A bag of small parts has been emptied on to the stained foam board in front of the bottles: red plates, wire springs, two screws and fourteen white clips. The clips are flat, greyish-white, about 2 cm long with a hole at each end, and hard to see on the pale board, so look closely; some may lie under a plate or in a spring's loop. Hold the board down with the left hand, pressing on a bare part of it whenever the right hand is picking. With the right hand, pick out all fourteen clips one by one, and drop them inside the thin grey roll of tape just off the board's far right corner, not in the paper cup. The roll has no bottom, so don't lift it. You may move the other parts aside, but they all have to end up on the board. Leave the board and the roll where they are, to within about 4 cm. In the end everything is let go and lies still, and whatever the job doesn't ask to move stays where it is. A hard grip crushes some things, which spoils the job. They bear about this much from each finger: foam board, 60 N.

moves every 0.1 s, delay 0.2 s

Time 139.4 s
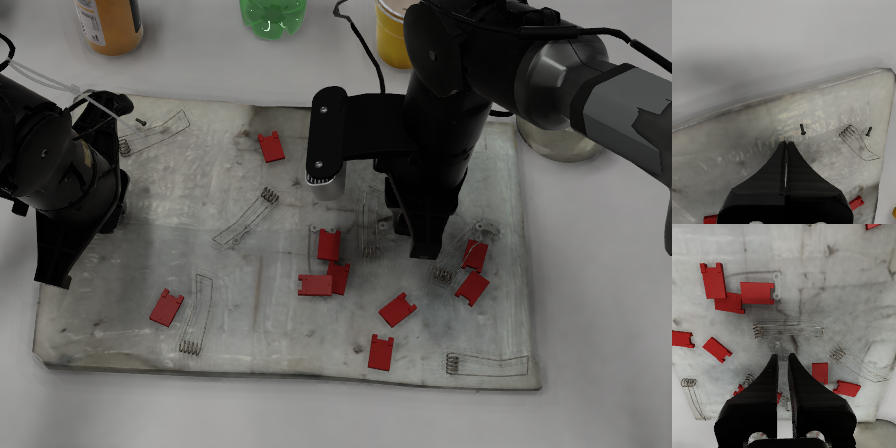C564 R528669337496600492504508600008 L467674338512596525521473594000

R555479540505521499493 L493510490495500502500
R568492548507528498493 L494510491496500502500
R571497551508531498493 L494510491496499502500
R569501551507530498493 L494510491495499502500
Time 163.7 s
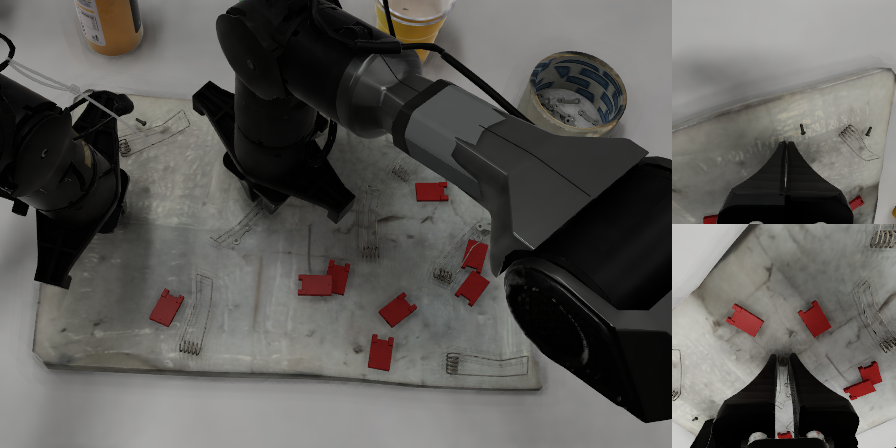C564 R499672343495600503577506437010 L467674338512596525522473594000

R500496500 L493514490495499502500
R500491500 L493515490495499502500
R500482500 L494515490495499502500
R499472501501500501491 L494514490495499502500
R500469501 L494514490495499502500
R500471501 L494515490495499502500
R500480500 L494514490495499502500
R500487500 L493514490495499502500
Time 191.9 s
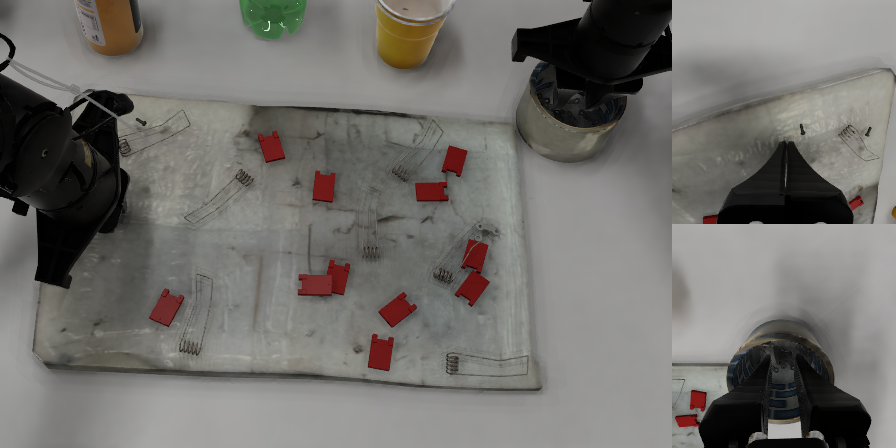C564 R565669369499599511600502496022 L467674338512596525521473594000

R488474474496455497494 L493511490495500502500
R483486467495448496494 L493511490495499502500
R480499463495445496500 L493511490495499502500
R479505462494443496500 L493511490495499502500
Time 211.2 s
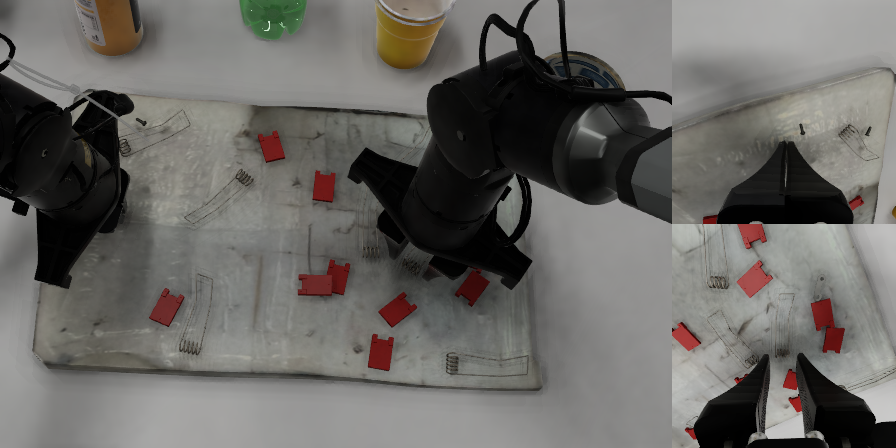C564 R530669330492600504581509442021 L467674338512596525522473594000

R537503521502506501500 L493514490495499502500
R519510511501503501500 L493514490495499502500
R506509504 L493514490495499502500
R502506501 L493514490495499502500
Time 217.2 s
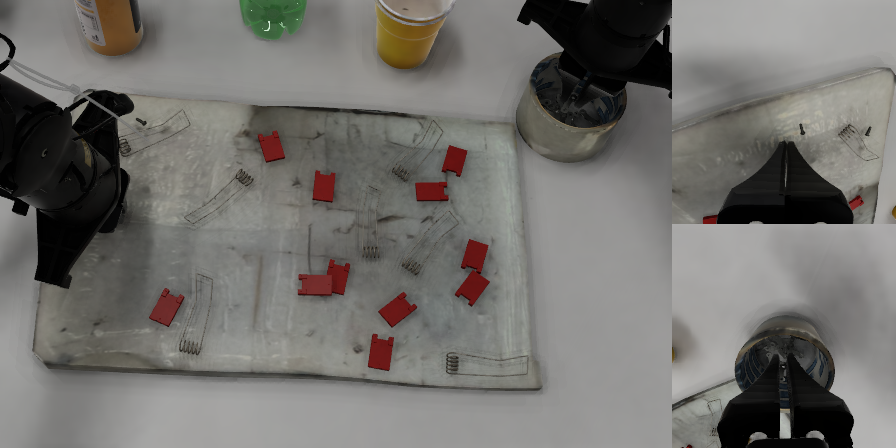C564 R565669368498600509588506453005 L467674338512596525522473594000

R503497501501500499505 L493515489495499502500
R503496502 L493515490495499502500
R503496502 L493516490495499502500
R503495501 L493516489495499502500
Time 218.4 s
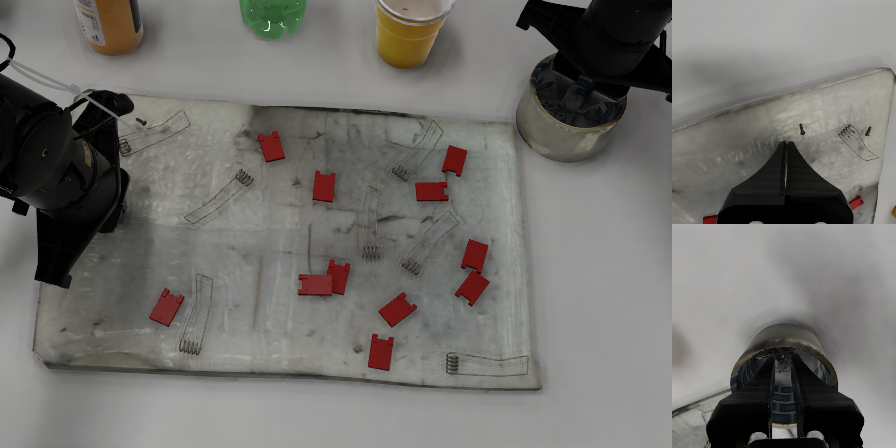C564 R565671369499599510589506454014 L467674338512596525522473594000

L493515489495499502500
R500492500 L494508490495499502500
R500484500501500500500 L494500490495499502500
R500463497505500501540 L491481488495499502540
R500446493508500501540 L489462486495499502540
R500447480508499501531 L484455480496499501540
R500457469507499501512 L481455478498500500529
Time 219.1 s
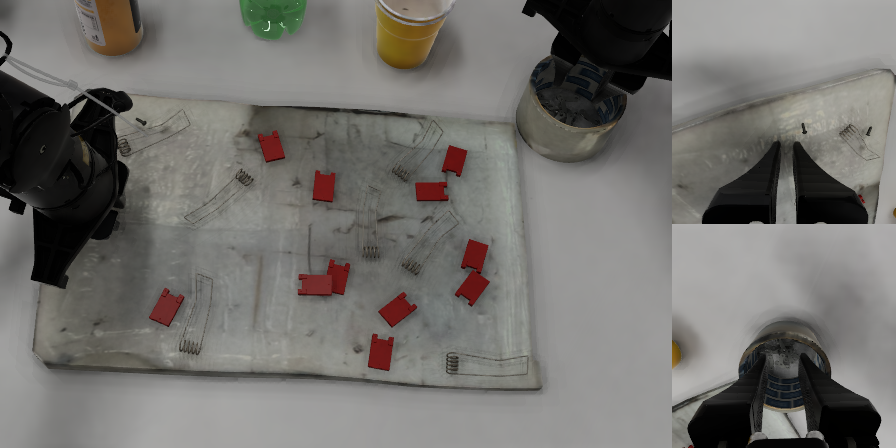C564 R566664369498599514589508454037 L466671337510597523522475594020

R499475469504499501500 L483468479499500500515
R497486477503499501500 L484481480498500500505
R496494490 L489492485
R496498497 L493498489
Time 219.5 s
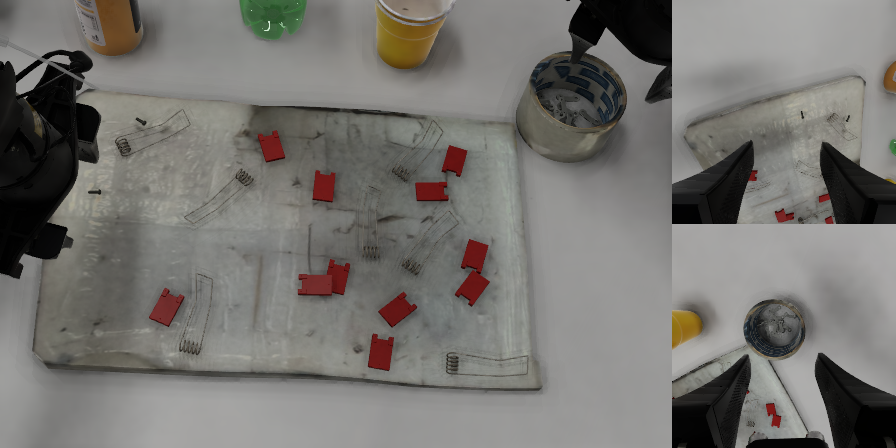C564 R567649360497598520588512455059 L462657332510597523522476595058

R496500500 L496500492
R496501501 L496501493
R496501501 L496501493
R496501501 L496501493
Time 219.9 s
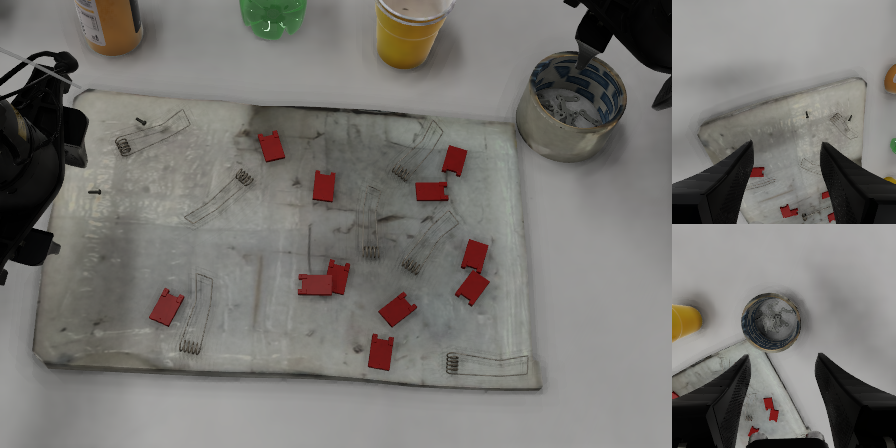C564 R567648358497598521588512455059 L461656331510597522522476595058

R496501501 L497501495
R497501500 L498500497
R498500500
hold
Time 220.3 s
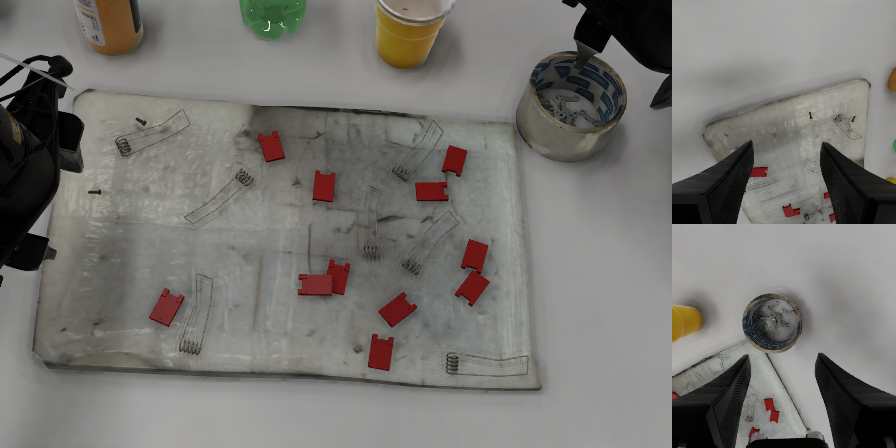C564 R567648359497598522589513455059 L460656330510597521522477595058

hold
hold
hold
hold
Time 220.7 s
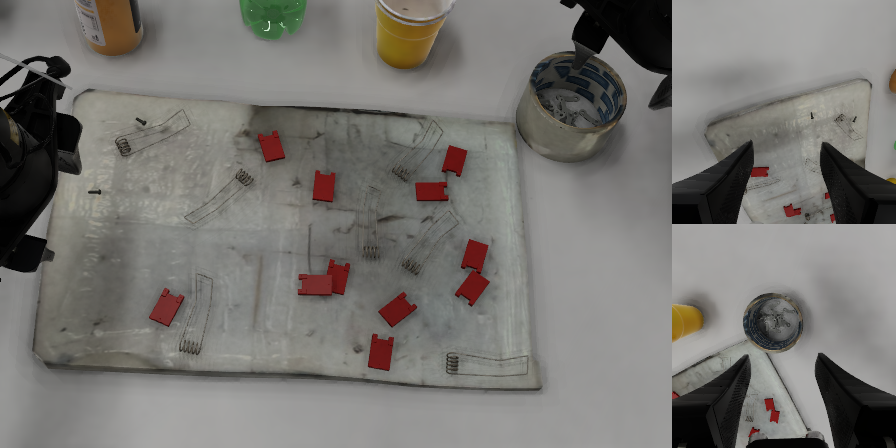C564 R567648359497598522589513455059 L460656329510597521522477595058

hold
hold
hold
hold
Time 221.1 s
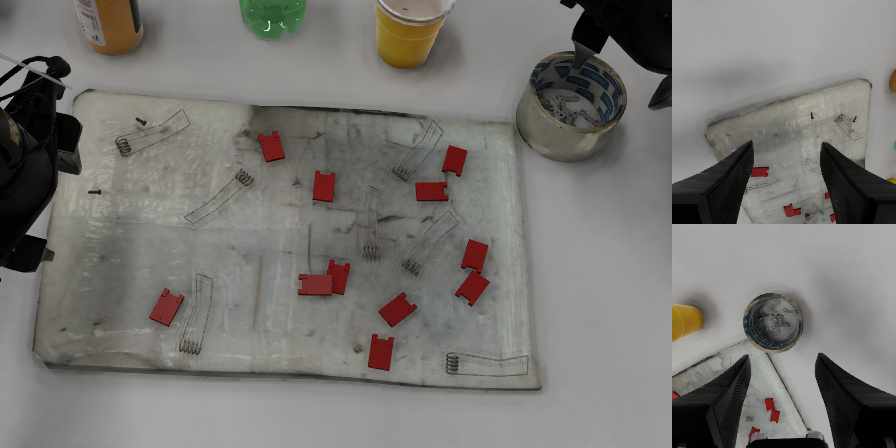C564 R566648359497598522589513455059 L460656329510597521522477595058

hold
hold
hold
hold
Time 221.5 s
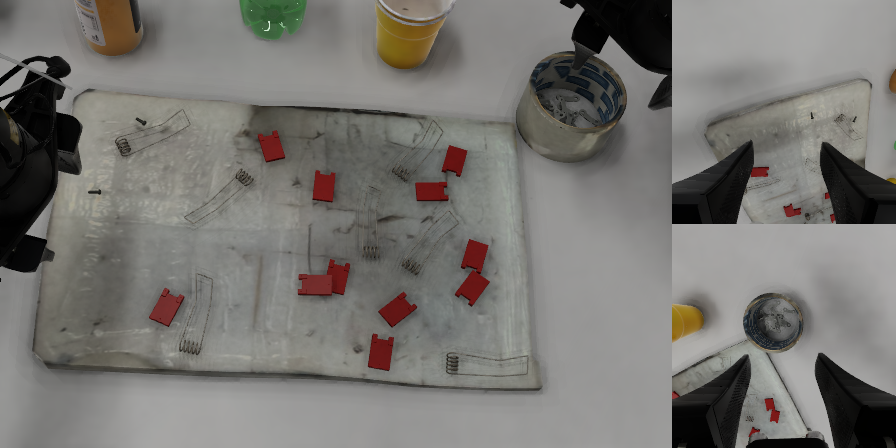C564 R566648359497598522589513455059 L460656329510597521522477595058

done
